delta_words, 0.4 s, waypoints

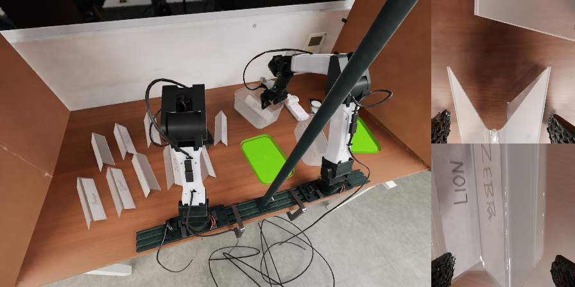R 272 585 707, -12 98 15, 87 3 50, 72. L -73 652 480, 0 100 0, 96 0 28, 70. Camera 667, 0 79 61, 100 0 0

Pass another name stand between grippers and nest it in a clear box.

R left 2 down 4 near 1 tipright 1 close 1 L right 1 down 7 near 3 tipnear 1 ccw 1 close 11
